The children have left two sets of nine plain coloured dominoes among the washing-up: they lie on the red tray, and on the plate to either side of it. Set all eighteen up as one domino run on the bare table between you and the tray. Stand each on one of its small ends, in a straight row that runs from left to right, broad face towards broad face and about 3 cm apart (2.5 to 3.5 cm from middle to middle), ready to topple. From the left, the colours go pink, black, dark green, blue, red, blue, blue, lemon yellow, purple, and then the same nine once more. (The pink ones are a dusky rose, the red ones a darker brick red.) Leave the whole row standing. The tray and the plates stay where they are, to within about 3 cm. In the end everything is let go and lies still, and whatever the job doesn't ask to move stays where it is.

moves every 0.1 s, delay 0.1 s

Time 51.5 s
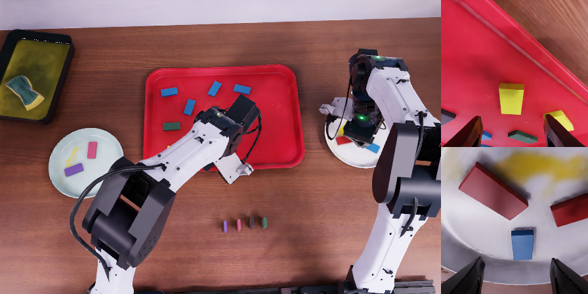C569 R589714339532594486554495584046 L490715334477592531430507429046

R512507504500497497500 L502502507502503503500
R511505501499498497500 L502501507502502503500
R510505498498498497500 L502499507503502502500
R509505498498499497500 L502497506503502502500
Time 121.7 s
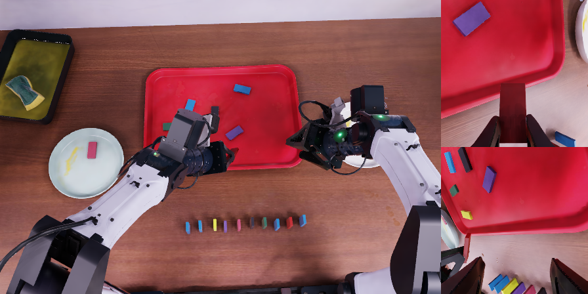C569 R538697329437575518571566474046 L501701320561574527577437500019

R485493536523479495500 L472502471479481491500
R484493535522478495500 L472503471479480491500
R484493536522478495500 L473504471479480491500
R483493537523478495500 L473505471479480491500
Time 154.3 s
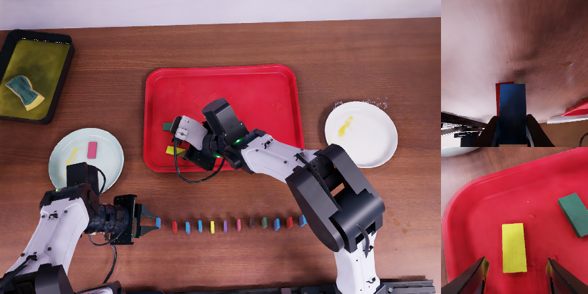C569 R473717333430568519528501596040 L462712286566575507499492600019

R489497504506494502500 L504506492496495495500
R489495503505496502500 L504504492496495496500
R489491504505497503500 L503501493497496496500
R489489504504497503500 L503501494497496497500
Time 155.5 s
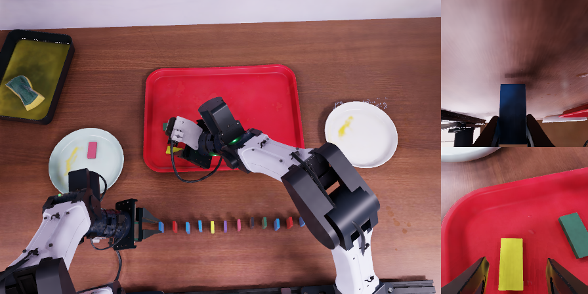C569 R470716334427566520523496597040 L463714284569572507494497600019

hold
hold
hold
R501508498498500499500 L500502500499501499500
R501516496497500498500 L500504499497501499500
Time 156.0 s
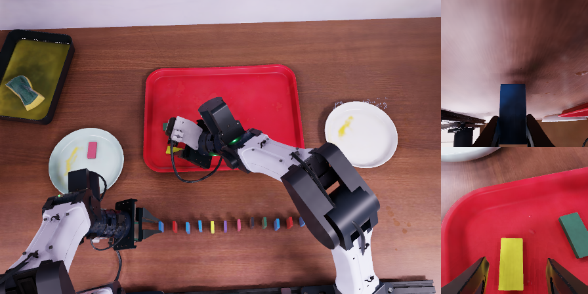C569 R471718334428566519523497597040 L463714284569572507494497600019

R502520496496500497500 L501506498496501499500
R502518496496500497500 L500506499496501499500
R501511497 L500504499497501499500
R500505498 L500503500
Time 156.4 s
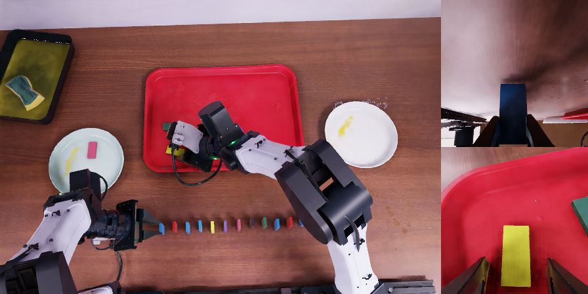C569 R471722333429568517522499597040 L463715283570572504494501600019

R501504498 L500502502
R501504498 L500501502
R501504498499500499494 L500501501499501500534
R501504498499500499494 L500501501499501500534
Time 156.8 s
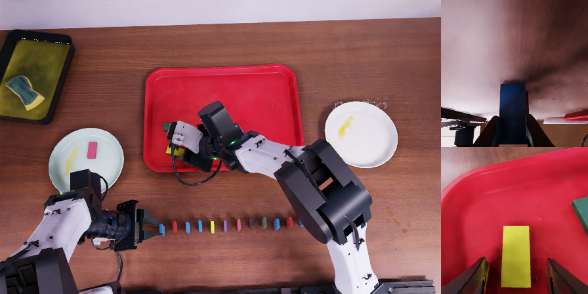C569 R471722333429568517522499597037 L464716283570572503494502600034

R501504498499500499488 L499501502500501500519
R501504499499501499488 L499500503
R502503500499501499488 L497496504505499501500
R502502501500501499488 L495492505508498502500
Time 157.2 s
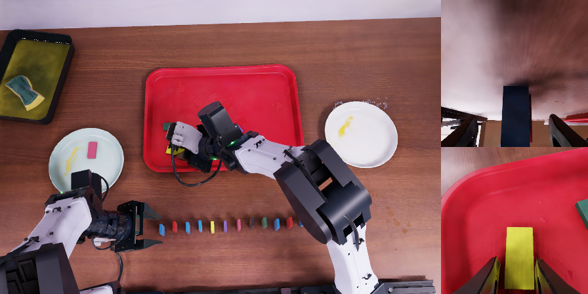C569 R471722332428568516522500598021 L464716283570571502494503600052

R501491503502501501489 L492486506513497503500
R499480505504501502490 L491484505516496504500
R501475504505501503494 L492485504516503504500
R502469503505502503494 L493486503515511503500
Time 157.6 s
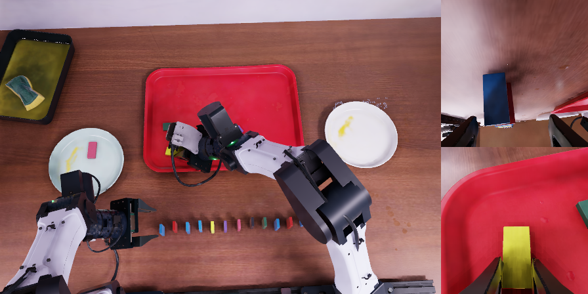C569 R471722332428568516522500598019 L461711286566573517491485598052

R507462500501506503494 L494487507515516503494
R512456497497509502504 L493484516520519504494
R520458492491514500500 L493484520521520504495
R525462490487518500500 L494485520521521504500
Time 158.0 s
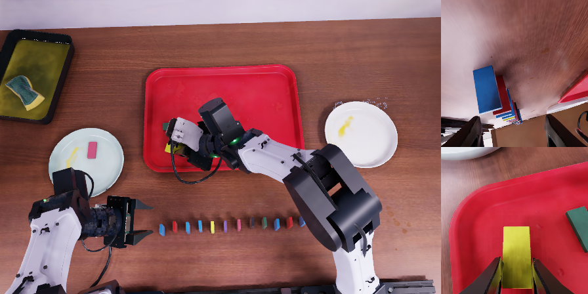C569 R472714331429568517526503597019 L459707289567572516508471595046

R529467489484521500500 L495486521521521504500
R532470489483523500500 L496487521521521504500
R534473489483524500500 L498488521520521504500
R536475490483525500500 L499489521520521503500
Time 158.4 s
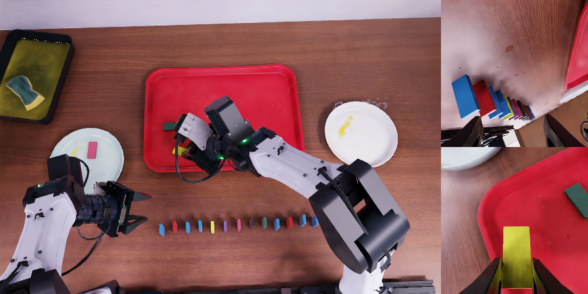C569 R479706326434573517543518589019 L457704295568572517528454585046

R537478490483525500500 L500489522520521503500
R537479489483525500500 L502490521520522503500
R538482489483525500500 L503490522520522504500
R538484489483525501500 L503491522520522504500
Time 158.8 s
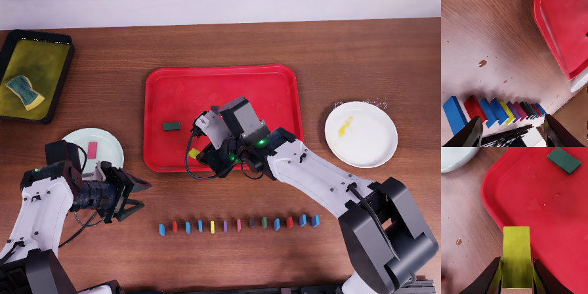C569 R489701321439578516561533572019 L457702302568571516545442568046

R538486488483525501500 L503492522520521504500
R538488487483524501500 L502492522520521503500
R537489486483524501500 L503493522520522503500
R536489486483524501500 L503493523521522504500
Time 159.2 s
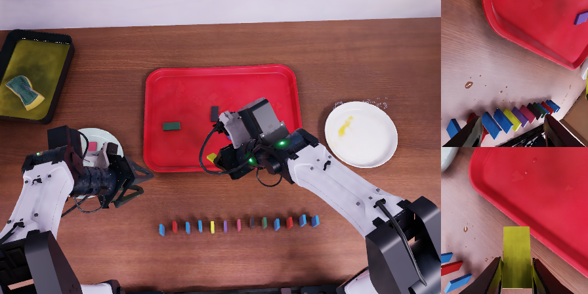C569 R501698317445582514577544546019 L457701310569571515560433543046

R536490485483524502500 L505493523521522504500
R535491485484524503500 L505493522521522504500
R535492484483523503500 L504494523521522503500
R533493482483523503500 L504495524521522503500
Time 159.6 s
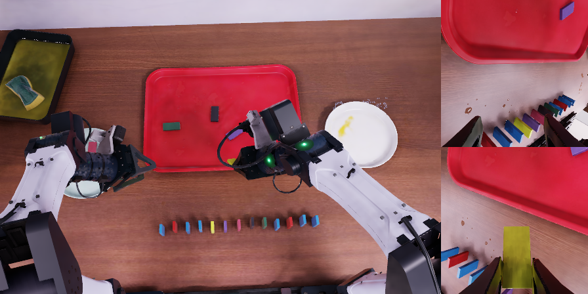C569 R510697314448585512585548523019 L457700316569571514568430520046

R533493482483523504500 L505496524521522503500
R532494482483523504500 L506496523521522503500
R532495482483522505500 L506496523521522503500
R531496482484522505500 L505496523521522504500
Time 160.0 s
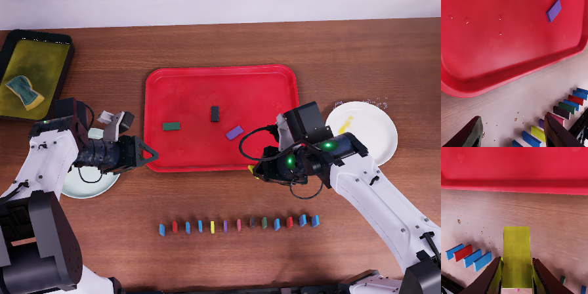C569 R521696310450586508586551494019 L458701323570571513572431493046

R531497481484522505500 L505497523521522504500
R530497481484522505500 L506498523521522503500
R530498481484522505500 L506499522520522503500
R529499481484522505500 L506500522520522503500
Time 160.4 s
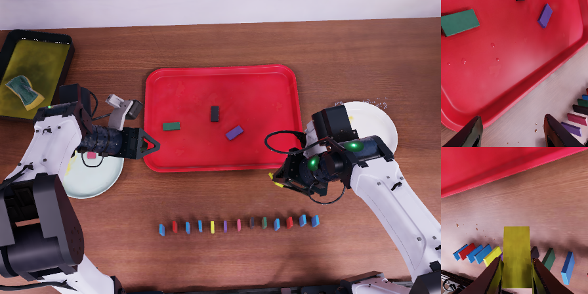C569 R531696306450586504580549466019 L458701331569571513570438465046

R529500481484521505500 L506500522520522503500
R528501481485521505500 L506500521520522503500
R528502482485521505500 L507501521520522503500
R527503481485521505500 L507502521520522504500
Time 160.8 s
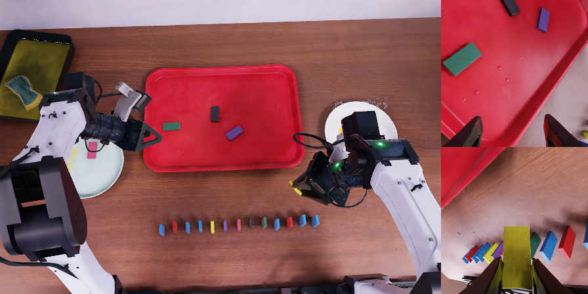C569 R542696302448585500568542440019 L459702338569571512562449441046

R527504482486521506500 L507503521520522504500
R526506482485521506500 L506505520520522504500
R525509482485521506500 L505507519520522504500
R525512481484520506500 L505508519520522504500
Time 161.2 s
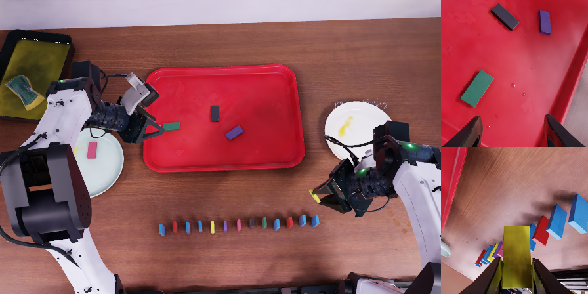C569 R552698298444583500551534421019 L461704345569571511550464421046

R523515481483520506500 L505510518520523504500
R522517482484520506500 L505512517520523504500
R517521483484520506500 L504514514519522504500
R512522484485519506500 L504514511518520504500
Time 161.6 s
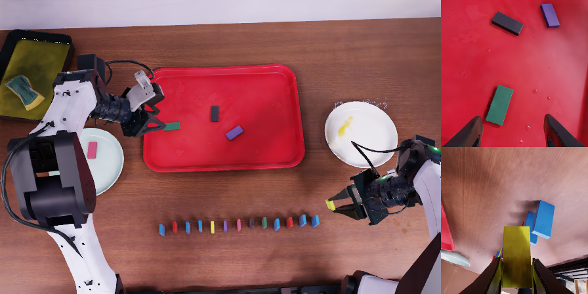C569 R561703294440580499530521407019 L461708350569572510533482407046

R506518487488515505500 L503511509514516504500
R502516490490513504500 L503509507512514503500
R499515492491512504500 L503508507511512503500
R498514492491511504500 L503509505510511503500
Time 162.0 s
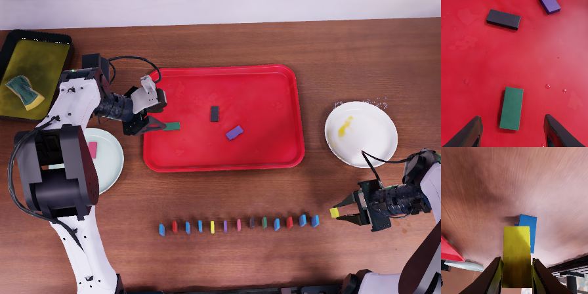C569 R563709293437578498518512402019 L462711352569572509520493402046

R497510493492510504500 L503508505508509502500
R496508494494509503500 L502507505507507502500
R495508494496508503500 L502508504506506502500
R495509494496507503500 L502508504505505502500
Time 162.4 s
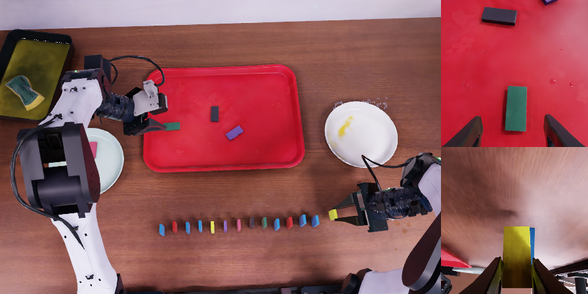C569 R563713292436577498512507401019 L462713353568572510513501401046

R495509493495507503500 L503510502503505501500
R495506494496506503500 L503510500502504501500
R495503494497505502500 L503507501501503501500
R496501494498504502500 L503504501
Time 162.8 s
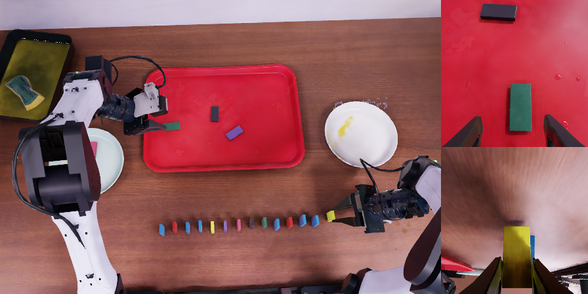C569 R562715292435576498509505401019 L462715353568573510510504401046

R496501494498503502500 L503503500
R496500494498503502500 L503503500
R496500494498503502500 L503503500
R498500496499503501500 L502503500
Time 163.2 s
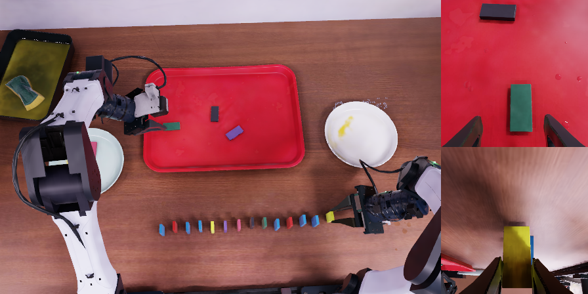C569 R562715291434575497508503400019 L462715353568573509509504401046

hold
hold
R500498501 L500499502
hold
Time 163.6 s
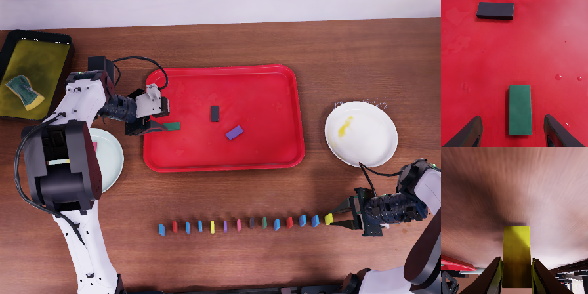C569 R561715290434575498506502400019 L463716353568573509509504400046

hold
hold
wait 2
R500502499499500501500 L501508497498500500500
R499504498497500502500 L502516495496500499500
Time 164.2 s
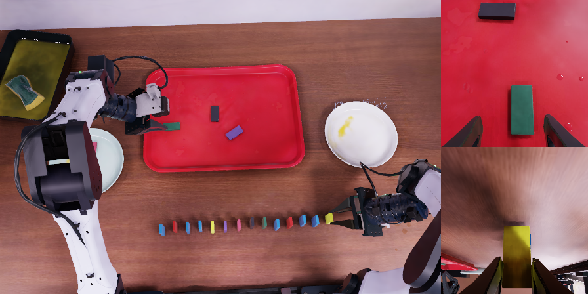C569 R561715291434575499505503400019 L463716354568573509509504400046

R499505497496500502500 L502520493494500499500
R498507496495500503500 L501519493494500499500
R499506497496500502500 L501512495496500499500
R499505498497500502500 L500506497
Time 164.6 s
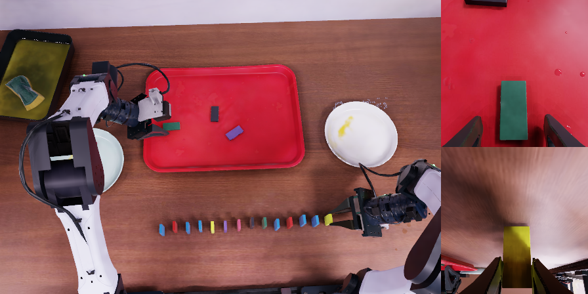C569 R561716290433574497505501400019 L463722352568573505509499400046

R499503498497499502500 L500504498
R499503498497499502500 L500504498
R500503499498500501535 L500504498499500500494
R500502499498499501535 L500504497499500500494
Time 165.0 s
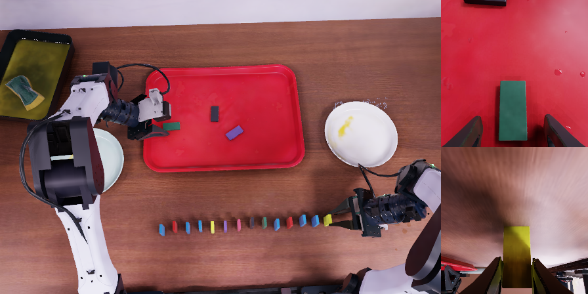C569 R561716290432573496505500400034 L463721352568573505508499400043

R501502499498499500519 L500504497499500500488
L500504497498500500488
R503498501502500498500 L500503497499500500488
R504495501504501497500 L499502498499500501488
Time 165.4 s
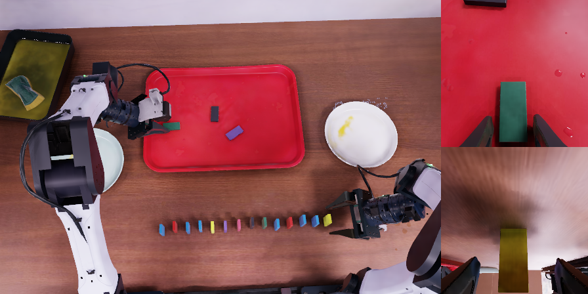C569 R561717290431573495505498400053 L463721352569572505508499400024

R506491502507502496500 L499493500502500501488
R507488502509503494500 L498484503504500502488
R506486501511503493500 L498478501505500502490
R505485500511502493500 L498473500506500502494
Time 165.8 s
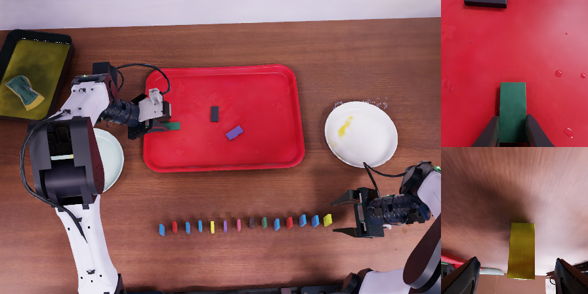C569 R563714291435576504502507400053 L463721352569572505508499400019

R504482502510500491500 L496465492503496501494
R502479504508499489500 L495457483500493500494
R497478508505498487500 L493456475494487499504
R494476514504497486500 L491459470490483499500
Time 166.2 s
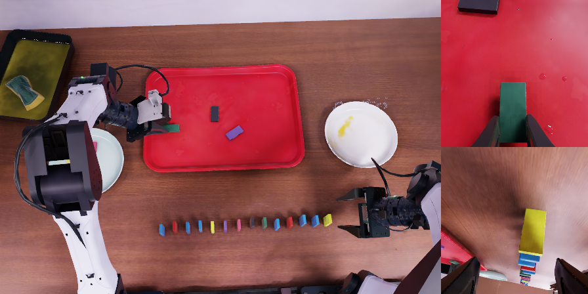C569 R563707293444582512505518402053 L463715346568573505513495401019

R491477520503498484494 L488468468486479498500
R490479523503500484494 L487474469484477498500
R487482523503501483495 L489478471483477498500
R488484525504502483500 L490479473483477498500
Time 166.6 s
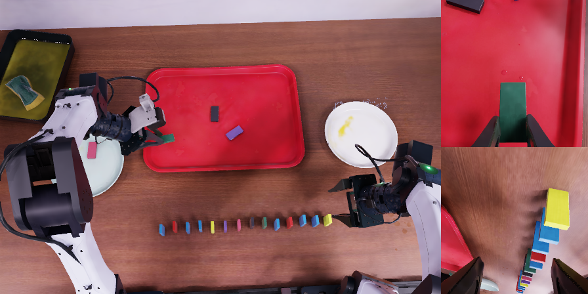C569 R557702298453588511514520403047 L461711336568573505530479407019

R486486525504503483500 L490480475483477498500
R486487526505503482500 L490481476483476498500
R485488527505503482500 L491483477483476498500
R486490528506503482500 L492485477483477498500
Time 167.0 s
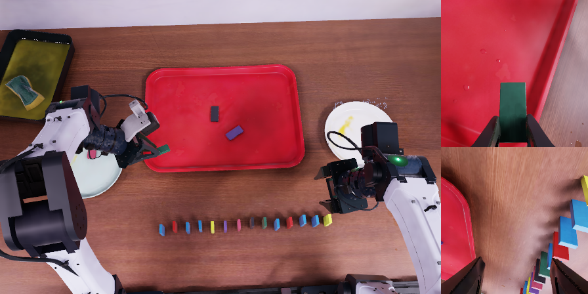C569 R550698305467593513522521405046 L458709328568573505547462421019

R486492528506504482500 L492486479483477498500
R485493528506503482500 L492488479482477498500
R485492529507503482500 L492488479482477498500
R484493530508503482500 L493489480483477498500
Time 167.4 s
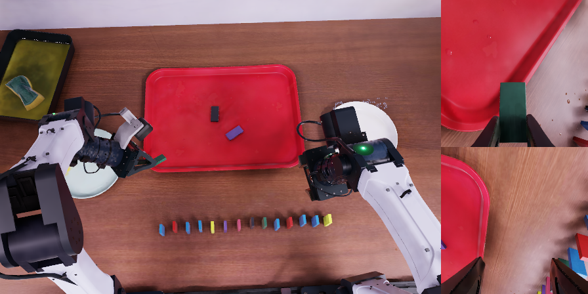C569 R542698311481597514528519406046 L457709321568573504561446441019

R484493530509502482500 L493489481483477498500
R483493530509502482500 L494489481483477498500
R482493530509501482500 L494490481482477498500
R482493530509501483500 L494491481482477498500
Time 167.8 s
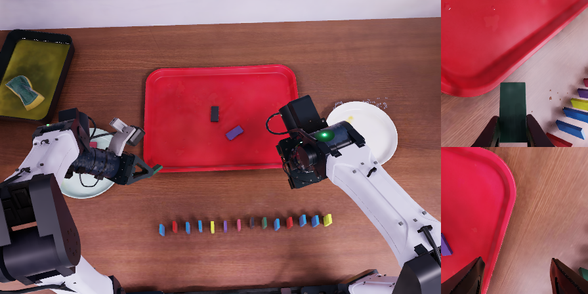C569 R534698319496598519534519408046 L456709314569572503569436466019

R482494529509501483500 L494491482482476498500
R483495528509500482500 L495492482482476499500
R482496527510500482500 L495492483482477499500
R481496527510500482500 L495493483482477499500
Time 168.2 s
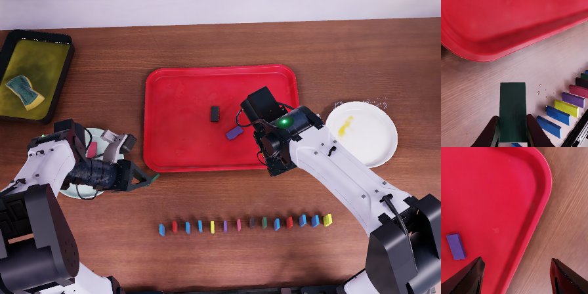C569 R526700326511597523540517410046 L455709309569572503572431495019

R481497527510499483500 L495494483482477498500
R480497528510499483500 L495494483482477498500
R481498527510499483500 L496494483482477499500
R479499527510499483500 L497494484482477499500
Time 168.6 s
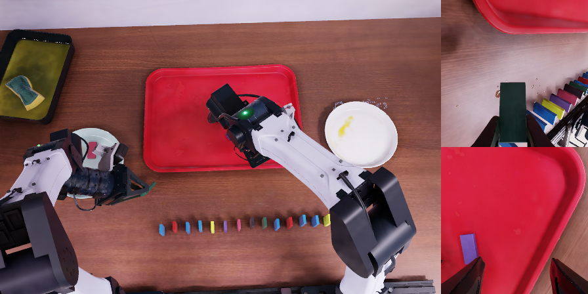C569 R519702333525593527546513412046 L454709303570571503569431523019

R479501527511498483500 L497494484482477499500
R479502527511498483500 L496495484481477499500
R481504525511497483500 L496496484481477499500
R481505525511497483500 L497497484481477499500
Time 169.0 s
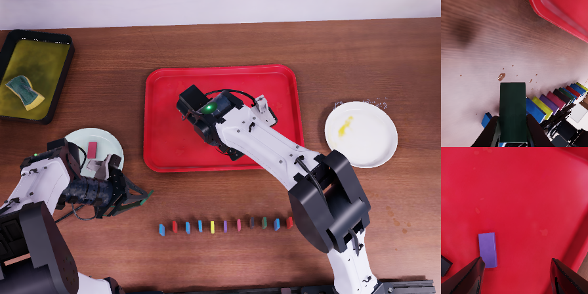C569 R511706340539586532551509414046 L454710299571571503560438550019

R482508523511497483500 L497497484481477499500
R483511522511497483500 L497496484481477499500
R487513518510497485500 L498497485481477499500
R491513515510497486500 L498497485481477499500
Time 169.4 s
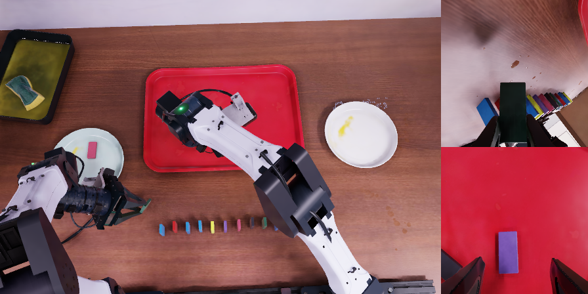C569 R506713345550578537555504417046 L453710294571570503547449572019

R495509511509498489500 L499498485481477499500
R496506509509498491500 L499498485481477499500
R497500507507499494500 L499499486481477499500
R497496506507499496500 L499500486481477499500
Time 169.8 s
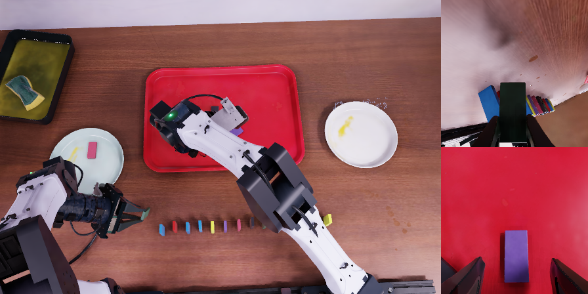C569 R505718346556573540557502418046 L454711290572569504529464589019

R496493505506499498500 L500501487480477499500
R497493505506499498500 L500501488481477500500
R496493504505499498500 L499500492486482500500
R496493504505499498500 L499500493488483501500
